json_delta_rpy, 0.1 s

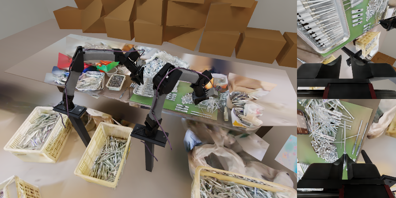R 300 -542 69, 17 -38 -91, -97 -21 -10, 8. L 283 -136 146, 14 -61 -78, -17 -79 59, 32. Camera -500 -481 839, 66 25 -71, 35 -94 0

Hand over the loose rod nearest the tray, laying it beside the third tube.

{"right": {"position": {"x": -2.5, "y": -0.1, "z": -9.2}, "rotation": {"roll": -0.4, "pitch": 0.9, "yaw": -1.4}, "grip": 0.00}, "left": {"position": {"x": -0.2, "y": -0.3, "z": 0.9}, "rotation": {"roll": -0.2, "pitch": 0.0, "yaw": 0.0}}}
